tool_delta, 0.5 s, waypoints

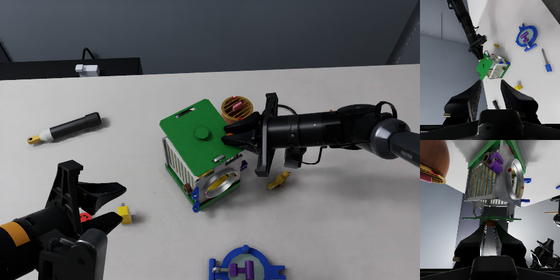R 40 545 406, -90 38 22, -19 11 -98, 16. L -132 451 217, 55 54 64, -20 83 -53, 40. Camera 719, 0 81 59, 100 0 0

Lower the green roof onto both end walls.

R500494504501503501484 L500500500500500500501
